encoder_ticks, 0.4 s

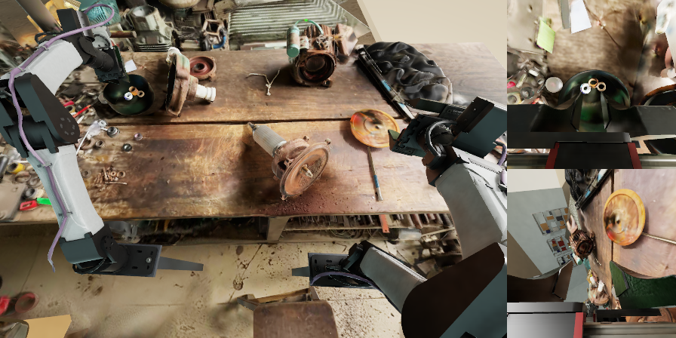R joints -29 69 41 -2 -13 83, 357 -426 184, 85 -22 -48, -47 12 -88, 76. L joints 13 139 126 -36 0 0, 589 448 88, 65 15 -75, 23 -97 0, 37. Camera -18 -68 613, 44 4 -89, 5 -100 -2
1716,2828,2520,2020,1905,2994,76,2198,3625,3481,1641,2048,2050,37

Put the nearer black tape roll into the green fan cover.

1716,2828,2520,2020,1905,2994,76,2334,3496,3435,1416,2145,2231,37
